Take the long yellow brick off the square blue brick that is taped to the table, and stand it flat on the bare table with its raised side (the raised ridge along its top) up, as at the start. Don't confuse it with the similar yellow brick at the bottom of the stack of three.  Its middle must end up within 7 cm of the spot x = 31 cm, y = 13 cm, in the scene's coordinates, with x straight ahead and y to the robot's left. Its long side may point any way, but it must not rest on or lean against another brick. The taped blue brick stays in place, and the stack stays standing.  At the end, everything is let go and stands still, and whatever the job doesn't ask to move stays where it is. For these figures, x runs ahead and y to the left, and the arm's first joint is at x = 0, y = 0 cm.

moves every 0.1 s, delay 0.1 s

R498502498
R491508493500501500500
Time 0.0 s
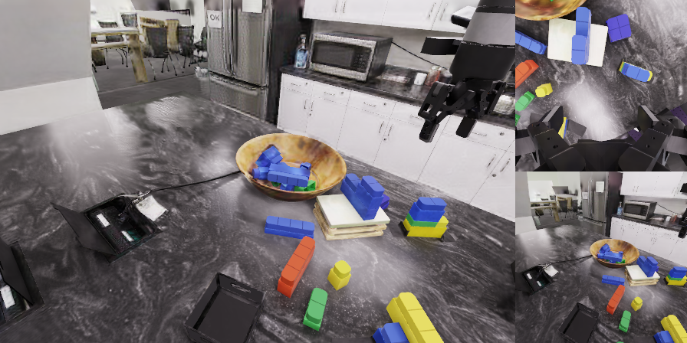C535 R587552355501600498596500529085

R482517484500503500500
R472528472500504500500
R463540459500506499500
R457550444500507499500
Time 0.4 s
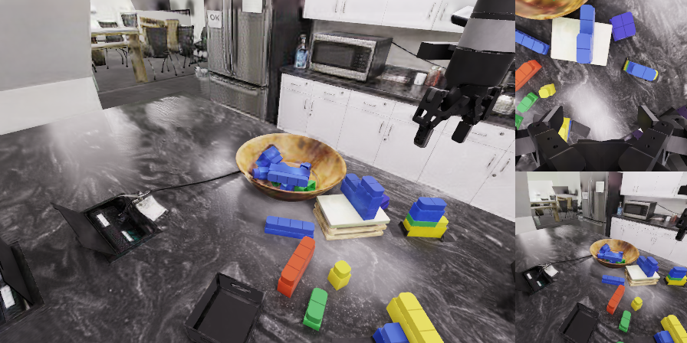C535 R584555352500600499596500527085

R454558430501508499500
R456564417501509499500
R462568406501510500500
R471569400501510500500
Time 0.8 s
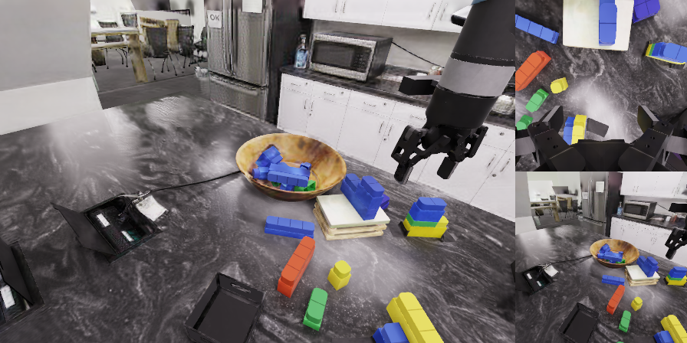C535 R573567337500600499598500521085

R481567398500509500500
R490562402500509500500
R498555411500508500500
R504546425500506500500
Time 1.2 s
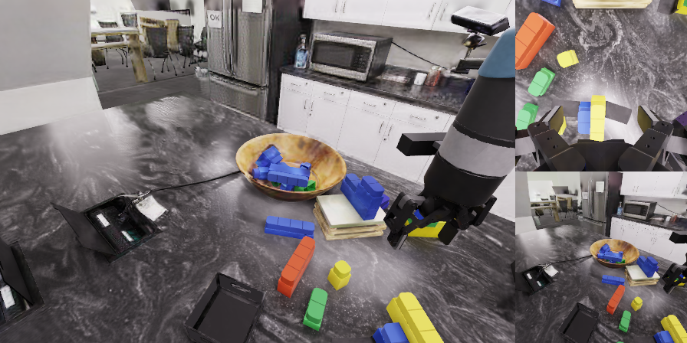C535 R566583313500600500599500513085

R506535443500505499500
R507524462
R506515478
R504509488
